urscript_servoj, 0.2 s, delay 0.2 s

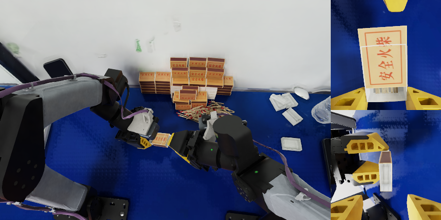R joints 38 64 17 11 -30 71, 178 15 86, 25 83 -51, -15 -48 -86, 41. L joints -7 95 48 -52 44 103, 209 91 44, -19 -67 -71, -96 28 0, 33. Camera 18 -7 630, 44 10 -89, 11 -99 -6
servoj([0.6581, 1.1187, 0.2976, 0.1983, -0.5284, 1.2328]) # right
rq_move(144) # right
servoj([-0.1156, 1.6654, 0.8365, -0.9007, 0.7596, 1.7994]) # left
rq_move(166) # left

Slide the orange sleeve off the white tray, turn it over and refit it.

rq_move(143) # right
servoj([-0.1697, 1.6245, 0.8344, -0.9099, 0.7636, 1.7616]) # left
rq_move(179) # left
